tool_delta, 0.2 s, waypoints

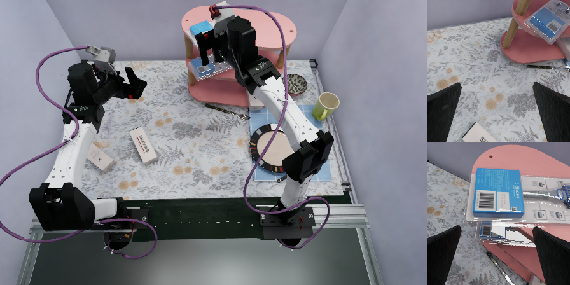R 10 584 654, -45 22 86, 87 -10 48, 90. L -258 680 579, 40 26 88, 91 -21 -36, 91. Camera 970, 2 89 46, 100 -2 0

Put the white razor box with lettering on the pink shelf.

R511474490500515499495 L500499500500500500500
